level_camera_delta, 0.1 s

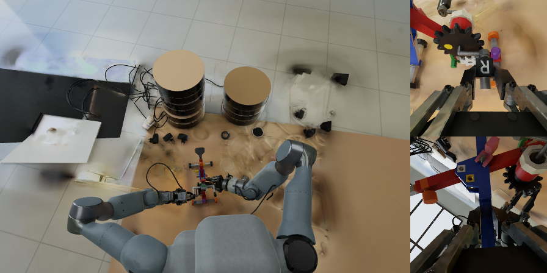R -13 1294 291, -86 44 25, 8 60 -80, 18. L -81 1403 225, 70 69 15, 10 11 -99, 26. Camera 1517, 0 92 40, 100 0 0

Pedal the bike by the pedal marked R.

R500500500500500500482 L495512509500500501474
